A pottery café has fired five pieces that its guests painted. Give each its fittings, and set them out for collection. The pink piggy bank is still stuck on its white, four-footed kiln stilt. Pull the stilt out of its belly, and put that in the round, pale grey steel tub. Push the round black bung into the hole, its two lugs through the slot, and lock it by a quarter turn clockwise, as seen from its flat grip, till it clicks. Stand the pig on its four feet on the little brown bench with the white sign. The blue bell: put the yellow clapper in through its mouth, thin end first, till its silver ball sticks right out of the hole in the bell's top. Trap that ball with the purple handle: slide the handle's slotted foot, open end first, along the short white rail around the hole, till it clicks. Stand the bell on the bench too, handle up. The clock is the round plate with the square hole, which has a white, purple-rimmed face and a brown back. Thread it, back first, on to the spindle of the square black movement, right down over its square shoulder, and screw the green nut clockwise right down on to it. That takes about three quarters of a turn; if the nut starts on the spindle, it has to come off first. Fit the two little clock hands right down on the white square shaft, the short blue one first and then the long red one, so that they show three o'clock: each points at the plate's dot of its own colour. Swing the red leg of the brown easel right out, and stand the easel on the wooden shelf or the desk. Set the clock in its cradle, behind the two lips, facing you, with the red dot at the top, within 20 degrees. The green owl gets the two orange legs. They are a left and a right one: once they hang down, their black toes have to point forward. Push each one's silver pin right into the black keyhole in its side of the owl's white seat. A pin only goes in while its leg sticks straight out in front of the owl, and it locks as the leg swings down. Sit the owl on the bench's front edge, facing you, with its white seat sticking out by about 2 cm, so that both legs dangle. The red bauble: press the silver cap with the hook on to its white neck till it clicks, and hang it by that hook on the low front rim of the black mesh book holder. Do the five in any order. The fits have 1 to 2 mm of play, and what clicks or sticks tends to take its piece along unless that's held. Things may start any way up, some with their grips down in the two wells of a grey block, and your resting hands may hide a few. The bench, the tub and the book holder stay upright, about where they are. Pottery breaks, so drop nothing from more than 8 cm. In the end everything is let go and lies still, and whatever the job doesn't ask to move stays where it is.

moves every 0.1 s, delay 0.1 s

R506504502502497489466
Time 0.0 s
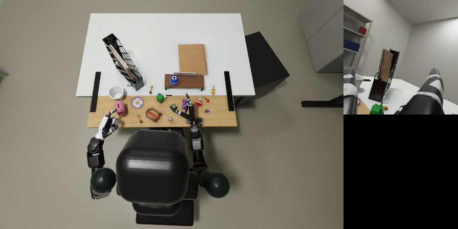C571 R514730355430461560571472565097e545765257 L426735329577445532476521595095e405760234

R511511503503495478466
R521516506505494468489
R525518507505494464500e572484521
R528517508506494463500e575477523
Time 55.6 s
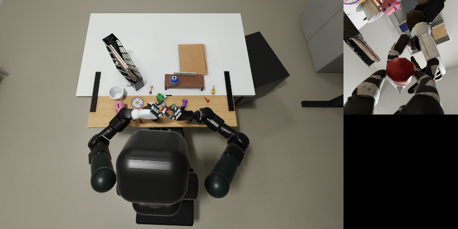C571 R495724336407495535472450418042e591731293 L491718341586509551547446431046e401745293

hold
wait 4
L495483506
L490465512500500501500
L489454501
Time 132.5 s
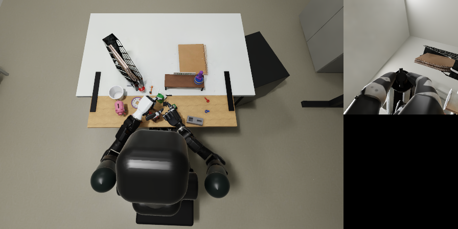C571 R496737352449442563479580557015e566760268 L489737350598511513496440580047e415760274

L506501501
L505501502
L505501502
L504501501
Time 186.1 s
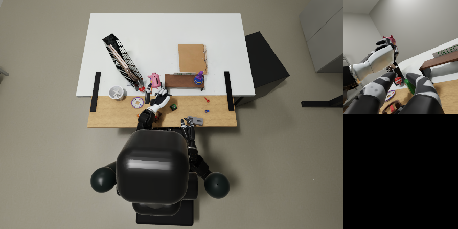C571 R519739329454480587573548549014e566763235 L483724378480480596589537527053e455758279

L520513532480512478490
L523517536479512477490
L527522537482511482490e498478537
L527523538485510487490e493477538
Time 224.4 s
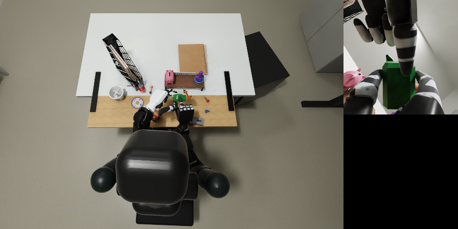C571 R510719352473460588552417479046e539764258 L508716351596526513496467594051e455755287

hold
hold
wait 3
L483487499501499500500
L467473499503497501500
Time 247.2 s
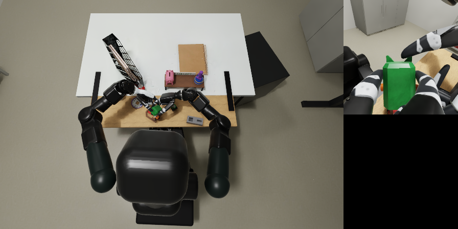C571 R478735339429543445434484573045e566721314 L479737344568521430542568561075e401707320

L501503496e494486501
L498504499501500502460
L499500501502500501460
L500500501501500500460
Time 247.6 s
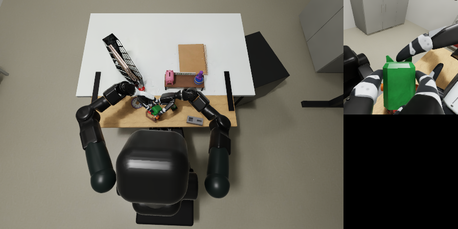C571 R479735340429543445434484573045e566721314 L479738342569520430541569560061e400705320

L500500501500500500460
L500500501500500500460
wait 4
R500500500500500500528
R500500500500500500528
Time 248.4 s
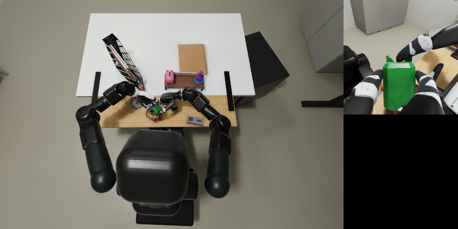C571 R479735340429543445434484573045e566721314 L479738342569520430541568560061e400705320

R500500500500500500521
R500501500501500500505
hold
hold
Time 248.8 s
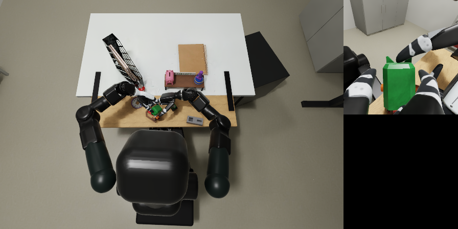C571 R478735340429543445434484573060e566721314 L479738342568520430541569560061e400705320

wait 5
R509481502
R518462504499500500500
R535461498488501505500
R548469492479504508500 Le498486502
R550488489472505508500 L492486513503502492490e497484503
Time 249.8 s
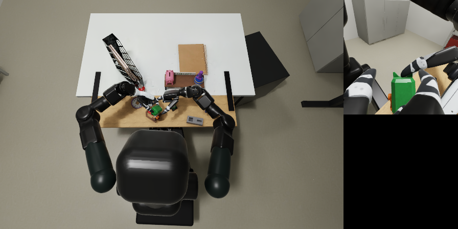C571 R487719337425527440435489576060e574720312 L480738342568519430542569559061e400704320

R547500488468506508500 L482471528506504486490
R539503490467506510494 L480460541506501478490
R535504489467505510494 L483458544505500472490
R530506490466505510500e525521467 L493469540499494468490
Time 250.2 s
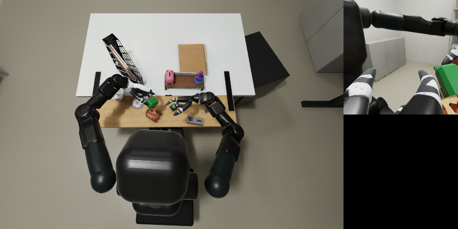C571 R501717334420493441440511580060e584726303 L472727352567508427559554560061e401702321

R527506490466505511500e523520466 L504479535494488467490
R523509492467505510500 L514496523487483472490
R520510492467505510500 L520509513481480477490
R516510493466505510500 L525521498477478484490
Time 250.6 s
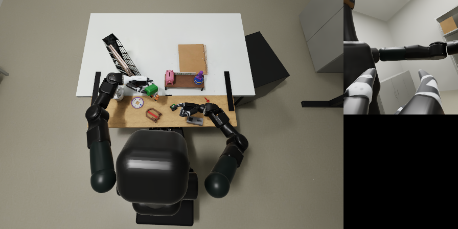C571 R510716331422450461441538571060e591735288 L476719366577468445563535569061e407714320

R513511494466504511500 L527529488475476489490
R510512495467504511500e512512468 L526535478475477496490
R507513495467505511500e512508471 L524538475476478500490
R503512497468505511500 L522534474480481502490
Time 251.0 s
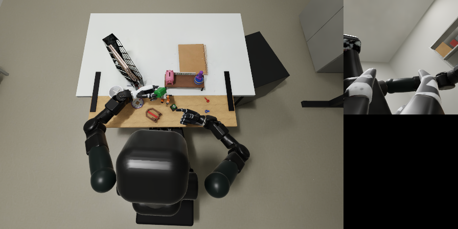C571 R513719330430429491437555554060e594741277 L486729363586452484543553574061e400728309

R501511499468505512500 L521527474484485503490
R496513499468504513500 L517517480489490502490
R493515498468503513500e496512479 L515510484493494501490e498500498
R490516501467504513500e493511482 L509504491496497500490e495490506
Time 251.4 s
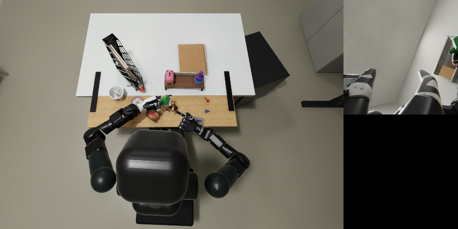C571 R514724332447423535428563529060e593747266 L493739356589457513523568569061e397736301

R488514503468504512500 L504500494
R485514505469505513500
R481515506469505514500 L499498501
R475517508469504514500 Le496488508
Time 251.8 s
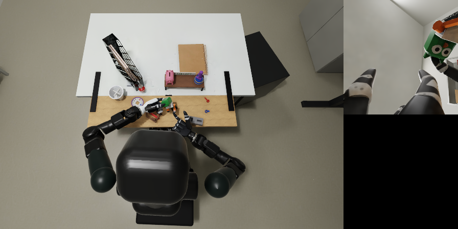C571 R509732336463440571419559507060e587753261 L494740354590458512523569569061e397734302

R469517508471503514500 Le495486509
R468513512478503511500
R469508516484502509500
R478498517492501506500e463511504
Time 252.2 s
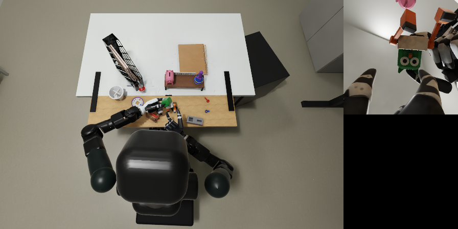C571 R500739340473460588413548494060e575759259 L494739354590458512523569568061e396731304

R486490516499500503500e473507505
R492492508 Le498492505
R494497502 Le498492505
R498498501
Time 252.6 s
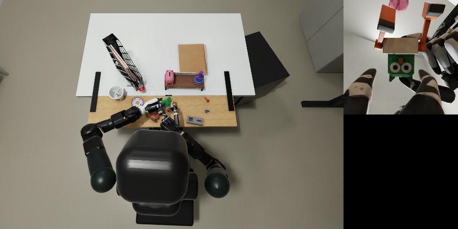C571 R496738345475463590411544493060e566761261 L494739354590458513523569568061e395730304

R499498501
R499498501
hold
hold
hold
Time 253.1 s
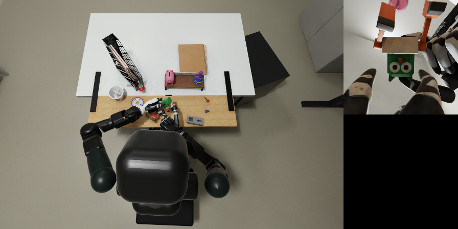C571 R496737345475463589411544493060e566761261 L494739354590458513523569568061e395729305

hold
hold
R498499505
R496497509
R495496510500499501500
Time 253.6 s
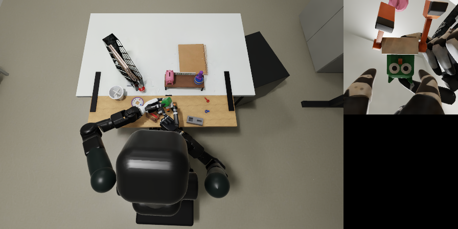C571 R495737346475463589411545493060e566761262 L494739354590458513523569568061e395729305

R496496509
R498498506e493502500
R498498505e491502498
R496499504
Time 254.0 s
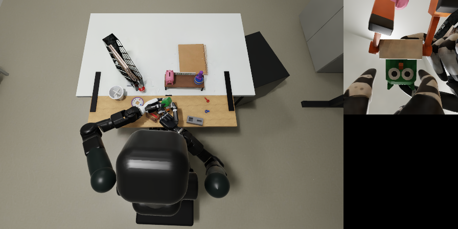C571 R495736350474462589411544493060e564761265 L494739354590458513523569568061e395729305

R496499504
R498498505
R498498505
R499499503500499500460
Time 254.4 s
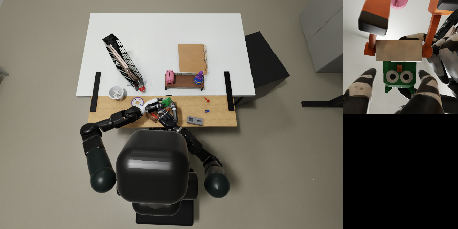C571 R494735351474462589411544493060e562761265 L494739354590458513523569568061e395729305

R499500501500499500460
R500500500500500500461e496502497
R500500500500500500460e496502496
R501500500499500500460
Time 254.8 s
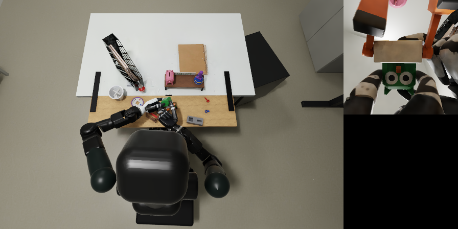C571 R493735352473462589411545492046e562761266 L494739354589457513523569569061e395729305

L501502499
hold
hold
hold
L500500500500500500540
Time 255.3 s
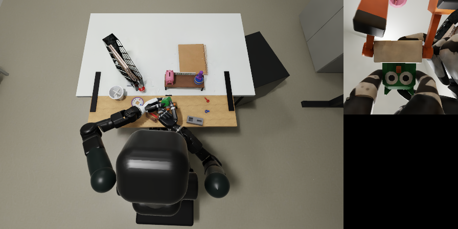C571 R493735352473462589411545492046e561761266 L494739354589457513523569569061e395729305

L500500500500500500540
L500500500500500500526
L500500500500500500506
hold
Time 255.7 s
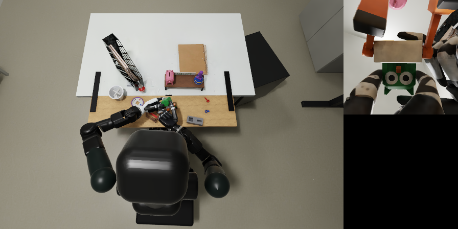C571 R493736352473463589411545492046e561761266 L494739354589457513523569569089e395729305

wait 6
L486491513
L473481526
L474469525
L484460515
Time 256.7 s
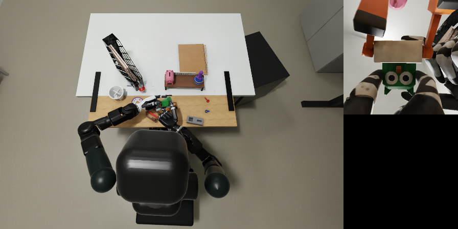C571 R493736352473463589411545492046e561761266 L489735359589457513524570567089e393725306

R517497507496502502490 L495464504
R535494514492504505490e506500494 L499471501e493475509
R544492522489505507490e502501497 L499485501e495479508
R544495526486506509490 L499493501
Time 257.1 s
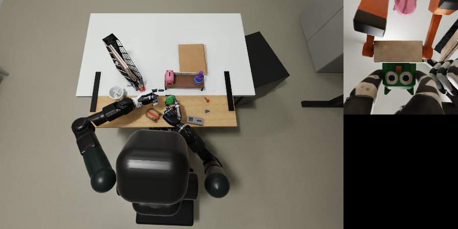C571 R502733356478469593408539492046e562761266 L487723361589457513524570568089e390717309

R540501531482507509490 L500498501
R539504537481508510490e484497519 L500499500
R531507544480509511490e462496526
R518513546477509514490 Le498491503
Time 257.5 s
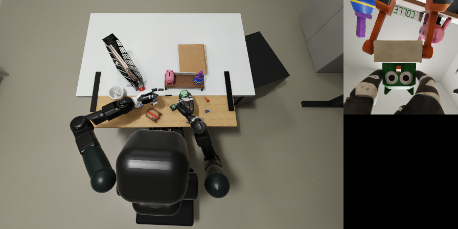C571 R527737372497497600402521498046e554759271 L487722361589457513523569568089e389714310

R493518543478507515490 Le498490503
R466519539480505520490e404468538
R453510535489499515490
R463500533497497508490
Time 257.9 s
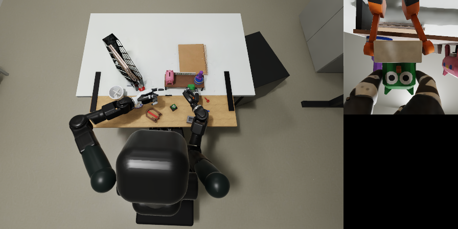C571 R527749387506526596400504505046e531754283 L487722361589457513523569569089e389713311

R484498526
R497501519
R499498511
R500497505
